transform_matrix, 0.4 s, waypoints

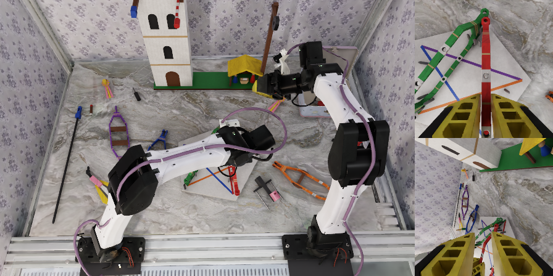R 435 -147 200, 25 81 -53, 23 -58 -78, 18. L 268 -59 102, 48 3 -88, 12 -99 3, 10. Camera -152 2 953, 49 1 -87, -1 -100 -2
right matrix: 0.942 0.227 0.248 0.435 -0.073 -0.582 0.810 -0.147 0.328 -0.781 -0.532 0.200; gripper: 0.018
left matrix: 0.869 0.123 0.479 0.268 0.123 -0.992 0.031 -0.059 0.479 0.032 -0.877 0.102; gripper: 0.010

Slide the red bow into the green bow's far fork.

right matrix: 0.942 0.220 0.251 0.435 -0.079 -0.584 0.808 -0.147 0.325 -0.781 -0.533 0.201
left matrix: 0.898 0.113 0.426 0.259 0.101 -0.994 0.050 -0.057 0.429 -0.002 -0.903 0.082; gripper: 0.000
